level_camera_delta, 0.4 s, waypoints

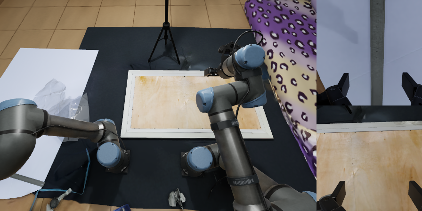R 284 627 494, 2 88 47, 100 0 -4, 88. L -925 973 59, -1 100 0, 23 1 97, 75. Camera 1051, -1 89 46, 100 1 0

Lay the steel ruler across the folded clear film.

L502530506500500499479
